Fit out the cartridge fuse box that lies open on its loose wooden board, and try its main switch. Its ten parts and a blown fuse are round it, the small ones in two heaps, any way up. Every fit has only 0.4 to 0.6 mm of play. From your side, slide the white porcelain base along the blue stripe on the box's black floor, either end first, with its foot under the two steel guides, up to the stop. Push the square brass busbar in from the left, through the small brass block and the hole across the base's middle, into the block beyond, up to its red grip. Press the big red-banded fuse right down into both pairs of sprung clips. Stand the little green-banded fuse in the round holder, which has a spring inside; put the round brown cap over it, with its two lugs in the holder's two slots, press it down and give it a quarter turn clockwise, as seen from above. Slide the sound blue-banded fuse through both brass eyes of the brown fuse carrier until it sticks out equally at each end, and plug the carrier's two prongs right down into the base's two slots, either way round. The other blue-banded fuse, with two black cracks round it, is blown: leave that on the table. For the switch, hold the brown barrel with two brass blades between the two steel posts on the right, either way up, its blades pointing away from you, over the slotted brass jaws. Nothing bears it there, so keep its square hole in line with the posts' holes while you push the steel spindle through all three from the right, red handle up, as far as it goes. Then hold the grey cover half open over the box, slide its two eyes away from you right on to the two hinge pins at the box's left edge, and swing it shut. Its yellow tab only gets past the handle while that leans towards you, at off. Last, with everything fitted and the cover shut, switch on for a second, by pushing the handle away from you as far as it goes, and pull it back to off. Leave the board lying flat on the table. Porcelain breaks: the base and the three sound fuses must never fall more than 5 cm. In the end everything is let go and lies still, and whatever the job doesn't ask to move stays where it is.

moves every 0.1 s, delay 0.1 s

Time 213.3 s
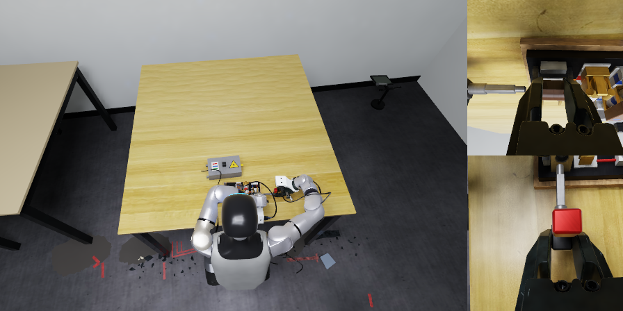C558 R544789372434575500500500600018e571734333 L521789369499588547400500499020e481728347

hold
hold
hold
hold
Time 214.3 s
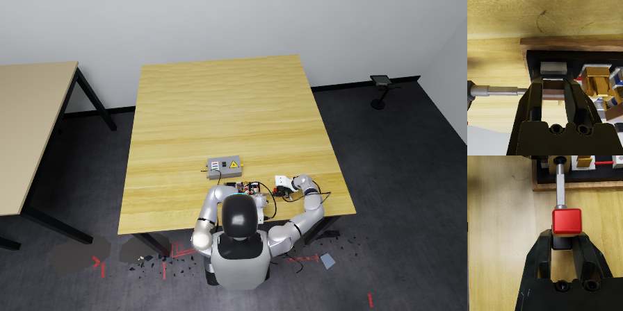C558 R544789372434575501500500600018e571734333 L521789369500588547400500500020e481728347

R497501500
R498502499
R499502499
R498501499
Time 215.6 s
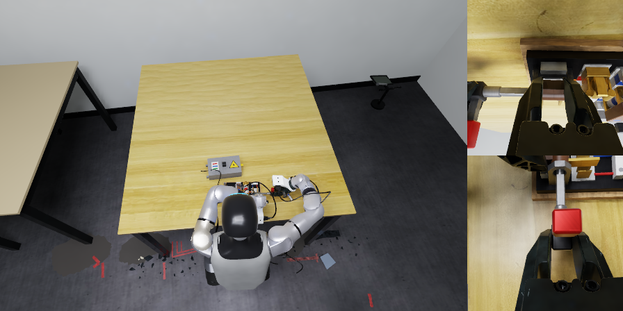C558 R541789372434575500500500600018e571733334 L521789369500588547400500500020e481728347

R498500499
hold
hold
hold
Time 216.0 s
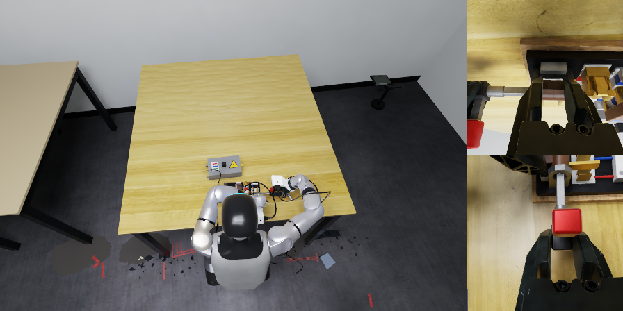C558 R540789372434575500500500600018e571733334 L521789369500588547400500500020e481728347

hold
R499500500
R498501500
R496501500
R495500499
R494500499
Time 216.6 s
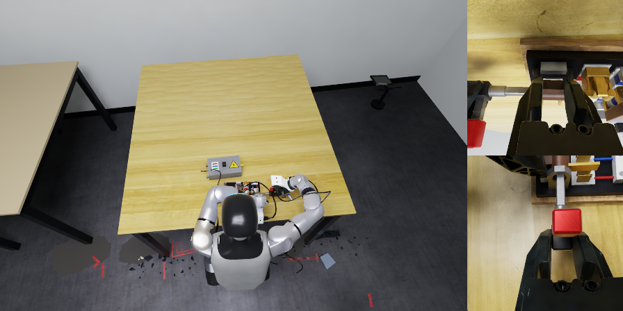C558 R539789372434576500500500600018e571733334 L521789369500588547400500500020e481728347

R494500500
R495500500
R495500500
R494500500
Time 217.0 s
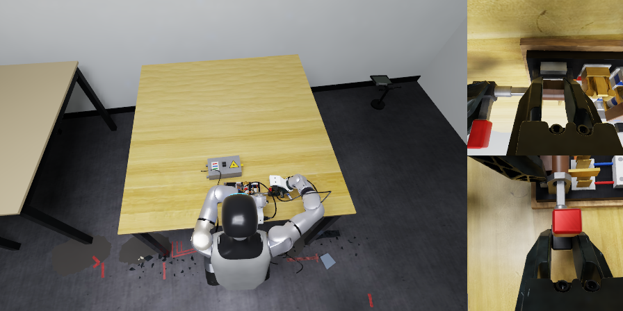C558 R538789372435576501500500600018e571732334 L521789369500588547400500500020e481728347

R494500500
R495500500
R496500500
R498500500
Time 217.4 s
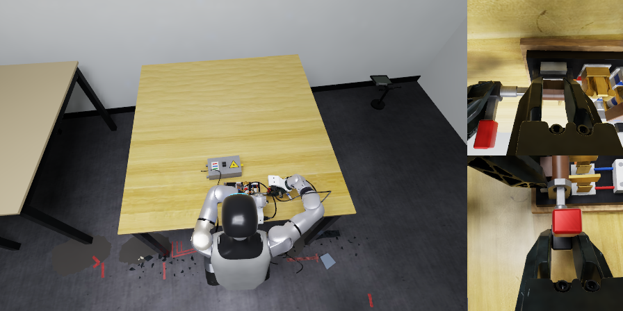C558 R536789372435576501501500600018e571732334 L521789369500588547400500500020e481728347

R498500500
hold
R498500500
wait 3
R496500500
R493500500
R492500500
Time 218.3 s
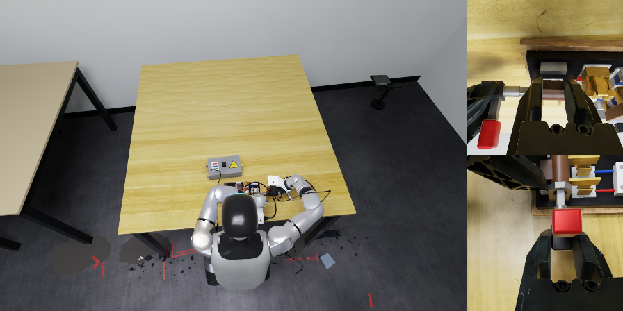C558 R535789372435576500500500600018e571732334 L521789369500588547400500500020e481728347

R493500500
R495500500 L500499500
R497499500
R498500500
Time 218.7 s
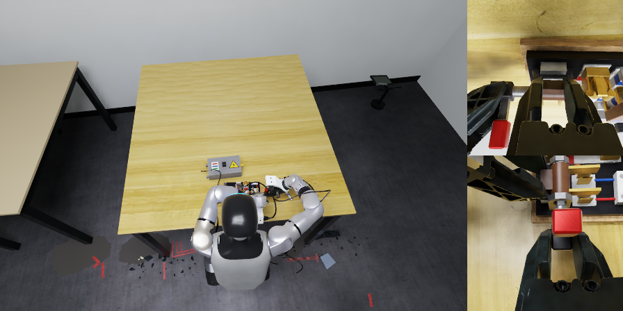C558 R533789372435576500500500600018e570732334 L521789369500588547400500500020e481728347

R498500501 L500500501
R499500501
R499500500 L500501500
R499500499 L500500499
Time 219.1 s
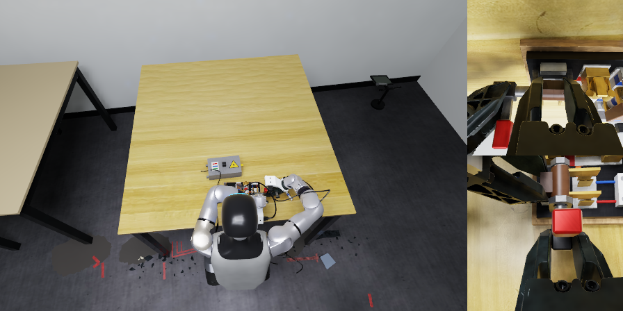C558 R533789372435576500500500600018e570732335 L521789369500588547400500500020e481728347

R499500499 L500500498
R499500500 L500500499
R499499500 L500499501
R498500500
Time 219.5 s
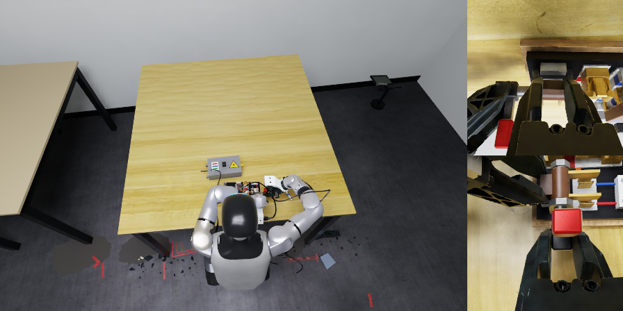C558 R532789372434576500500500600018e570732335 L521789369500588547400500500020e481728347

R496500500 L500500500
R498500500
hold
hold
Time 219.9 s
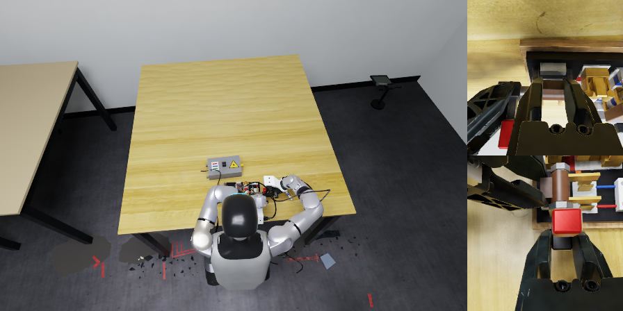C558 R531789372435576500500500600018e570731335 L521789369500588547400500500020e481728347

hold
L500500501500500500515
L501500500500500500515
L500500500500500500510
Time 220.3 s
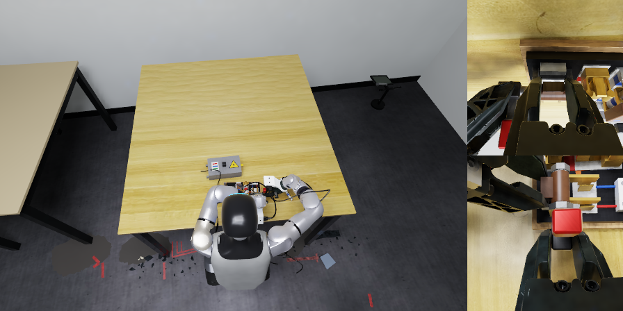C558 R531789372435576500500500600018e570731335 L521789369500588547400500500027e481728347

hold
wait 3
L500495497
L500490494
L500484490
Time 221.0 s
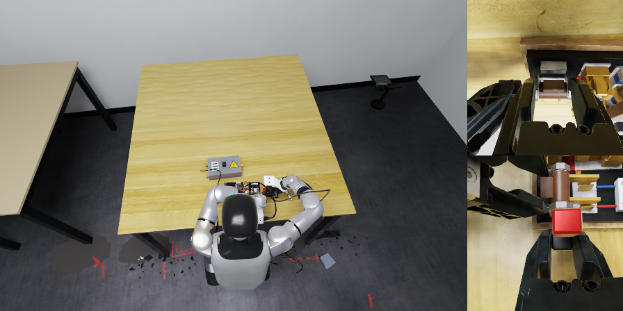C558 R531789372435576500500500600018e570731335 L521788369500588548400500500033e481727347

L499483488
L492482490
L484481494500499500500
L471478507501499500500
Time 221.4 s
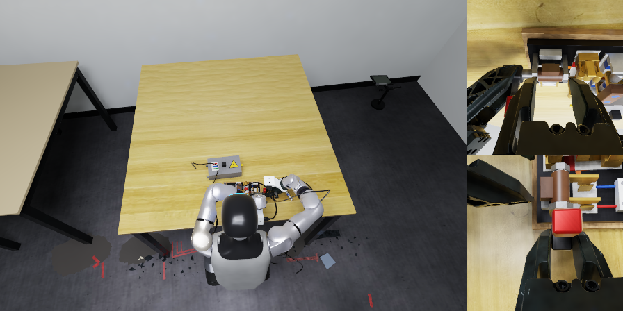C558 R531789372435576500500500600018e570731335 L519781366500588548400501500033e478722347

L462474520502498500500
L459476534503498501500
L459480543504499501500
R498500500 L461487552504499502500
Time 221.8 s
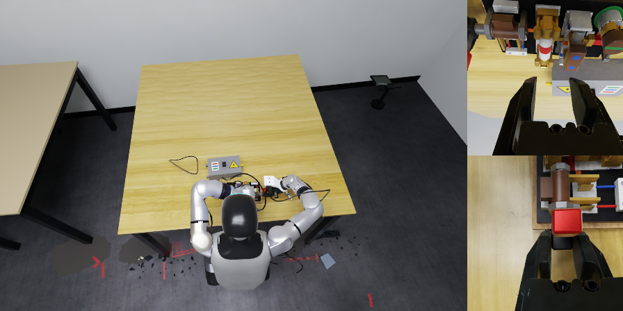C558 R531789372435576500500500600018e570731335 L507773373499586551400501495033e467716347

R496499500 L461490558505499502500
R497499501511500501490 L462495561505498502500
R498499501522500501490 L460500564506496501500
R497499501530500501490 L465510555506496501500
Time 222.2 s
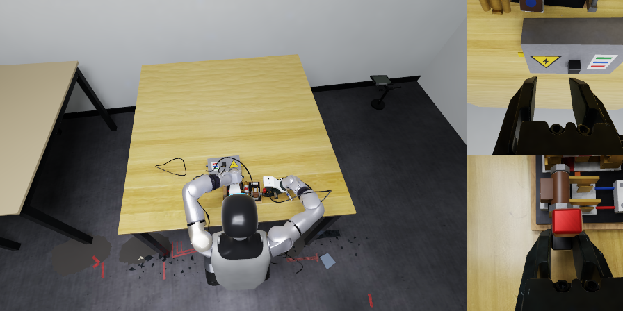C558 R531789372435576506501493600018e571731333 L492769395497582556400502492033e458716346

R497499501531499500490 L468516546506496501500
R497499501525500501490 L479520525504497502500
R497499500518499501490 L486518510504497502500
R497499500513500501490 L494511501
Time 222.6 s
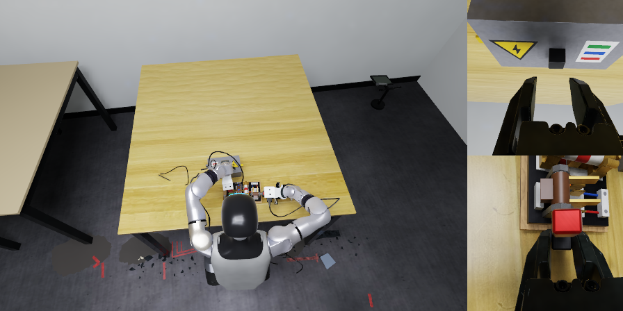C558 R531789372434569529500461592018e575730327 L483775408494580560401501488033e459722348

R497499500512500501490 L498504500
R497499500512500501490
R497499500512499501490 L498500501
R497499500508499501490 L498500501
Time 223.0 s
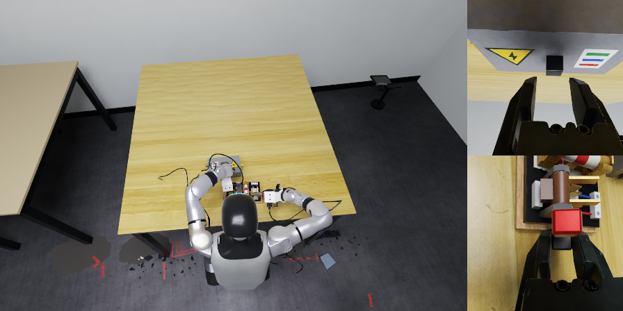C558 R531789373434564539500448586018e576730325 L483777407494579561401501488033e459723348

R497499500504500501490 L498500501
R497499499 L498500501
R497499499
R497499499
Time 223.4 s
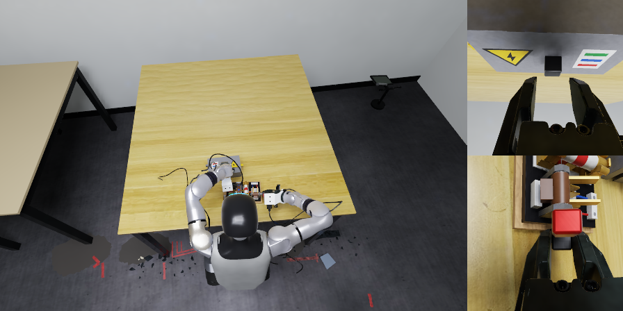C558 R531789373434563542500444583018e577730325 L483777407493579561401501488033e459723348

R497499499
R497499499
R497499499
R497499500
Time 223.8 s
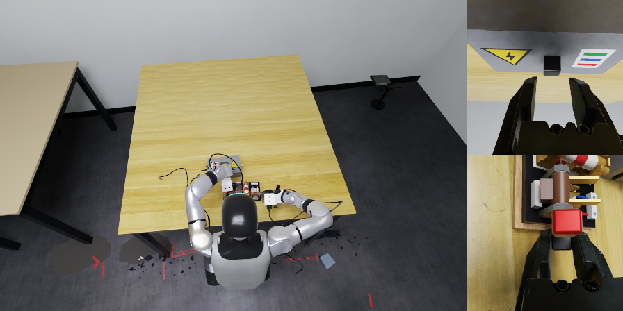C558 R531789373434562543500444583018e577730325 L482777408493578562401501487033e459723348

R498499500
R498499500
R498500499
R498499500
R498499500
R498499500
R500500500 L499507507
R501501500500500499490 L499514513
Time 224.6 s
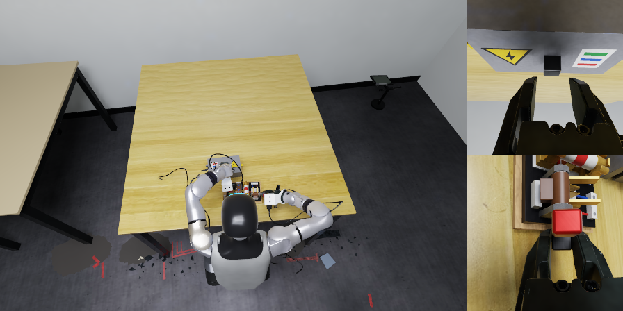C558 R531789373434562543501444583018e577730325 L483777408493578562401501487033e460724348

R501500501500500499515 L496517515
R501501500500500499515 L493514515
R507498498500501499511 L493511512
R514496495 L494508509
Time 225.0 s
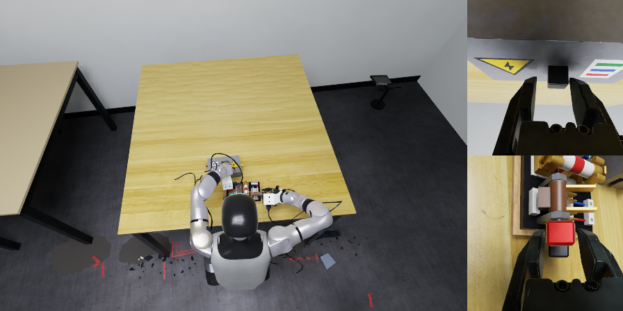C558 R529788373433560543501443582031e577730324 L483783412494578562401502488033e464729349

R517492491 L494505506
R519491489498501497500 L496504503
R516493492499498495500 L495503501
R512496497499495492500 L496502500
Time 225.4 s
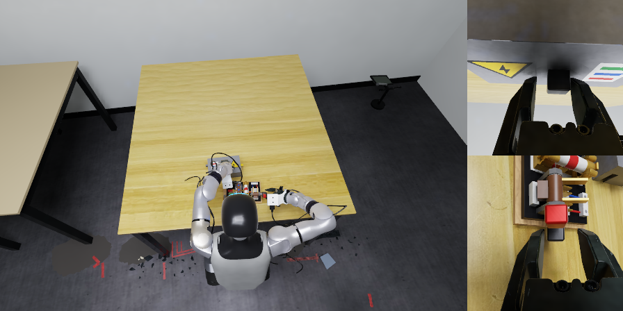C558 R533784371433560544501442582031e578727321 L482784415494578562401502488033e467732349

R513496501500492487500 L498502499
R517495503501492484500 L497503499
R518497503501493485500 L498503499
R517499502501495487500 L498502499500500501476
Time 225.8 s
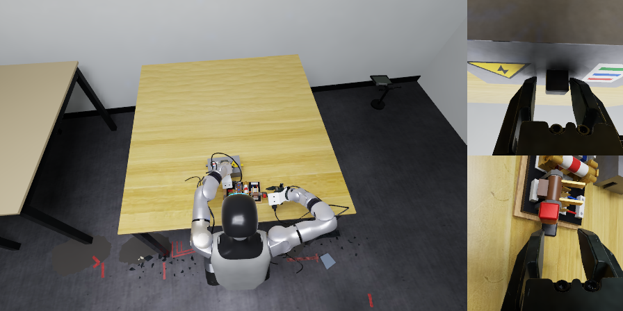C558 R534781371435566537486441580031e578725320 L482784415493578562401501487033e467732349

R516499502501496489500 L499501500500500500476
R515498503501496489500 L500501500500500500486
R515498503501497490500 L500500500500500500489
R514498503500498491500 L500500500500500500489
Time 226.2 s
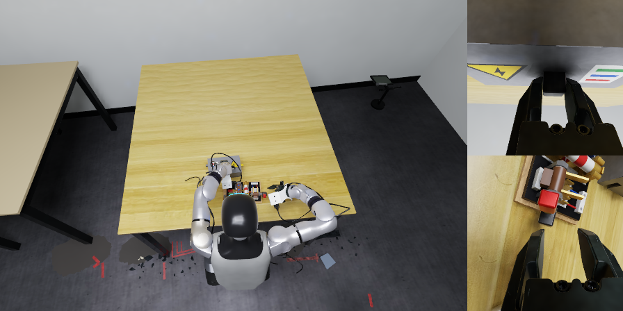C558 R537779371439572534473441576031e578724320 L482785415493578562401501487020e467732349

R514499502500498491500 L500500500500500500489
R513500503500500493500
R511501502500501495500
R510502502500502497500
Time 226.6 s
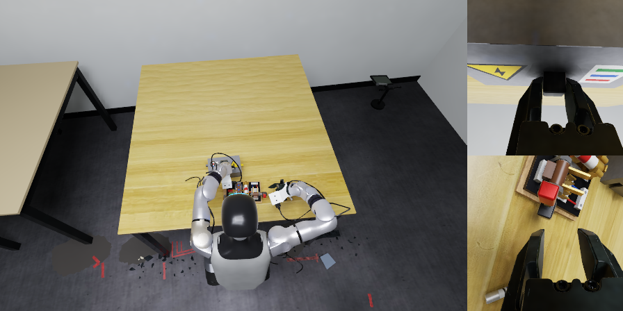C558 R538778372442575532466442574031e578723320 L482785415493578562401501487020e467732349

R509502502499503497500
R509502502499503497500
R509502502499503498500
R506501501
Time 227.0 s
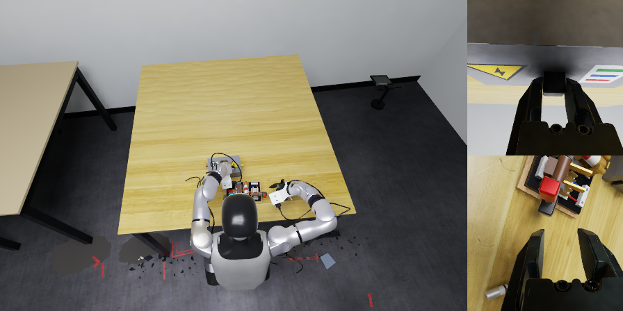C558 R539778372444576532465443574031e578723320 L482785415493578562401501487020e467732349

R505501501
R502501500
R502501500
hold
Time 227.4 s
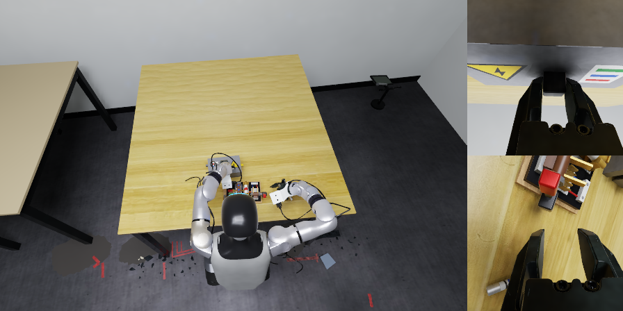C558 R540778373445577533465443574031e578723320 L482785415493578562401501488020e467732349

hold
hold
hold
L500494500
L500488500
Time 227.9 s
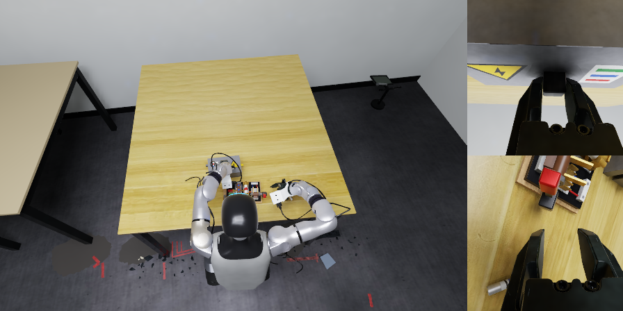C558 R540778373445577533466443575031e578723320 L482785415493578562401501488020e467731349

L502481495500501496490
L504476490501501491490
L508469476501502484490
L520466461501505480490
